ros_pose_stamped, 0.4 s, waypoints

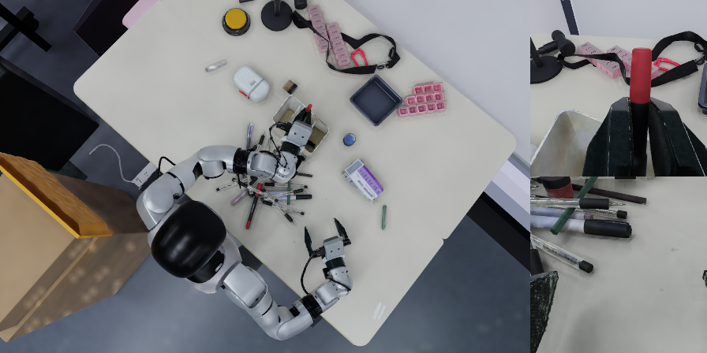R 230 -211 47, 51 78 -35, 82 -56 -5, 82. L 427 12 172, 94 27 -20, 25 -96 -10, 9. Camera 138 -98 1328, 8 8 -99, 63 -77 -1
right_pose: {position: {x: 0.2302, y: -0.2114, z: 0.0473}, orientation: {x: -0.733, y: -0.371, z: -0.494, w: 0.284}}
right_gripper: {position: 0.0818}
left_pose: {position: {x: 0.4269, y: 0.0124, z: 0.1721}, orientation: {x: -0.773, y: -0.069, z: -0.620, w: 0.118}}
left_gripper: {position: 0.0094}

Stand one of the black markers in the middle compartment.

left_pose: {position: {x: 0.4224, y: 0.0075, z: 0.1443}, orientation: {x: -0.762, y: -0.065, z: -0.633, w: 0.120}}
left_gripper: {position: 0.0000}
